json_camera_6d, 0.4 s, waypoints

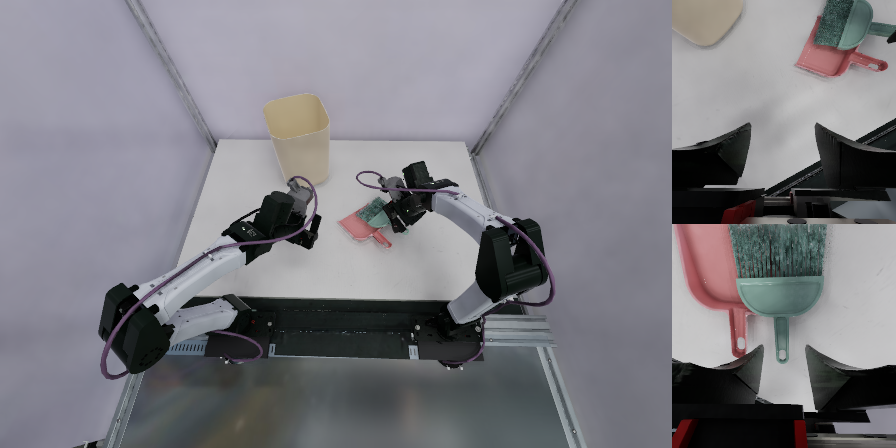R 221 -4 876, -23 19 95, 76 -57 30, 61. L -100 15 794, 41 -22 89, 87 40 -30, 96. Camera 835, -1 -50 -87
{"right": {"position": [0.221, -0.004, 0.876], "rotation": [-0.606, -0.795, 0.018, 0.763, -0.574, 0.297], "gripper": 0.061}, "left": {"position": [-0.100, 0.015, 0.794], "rotation": [0.290, -0.889, -0.354, 0.866, 0.402, -0.299], "gripper": 0.096}}

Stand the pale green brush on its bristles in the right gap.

{"right": {"position": [0.217, 0.005, 0.896], "rotation": [-0.615, -0.788, 0.032, 0.757, -0.579, 0.304], "gripper": 0.053}, "left": {"position": [-0.100, 0.014, 0.794], "rotation": [0.290, -0.889, -0.355, 0.865, 0.402, -0.299], "gripper": 0.096}}
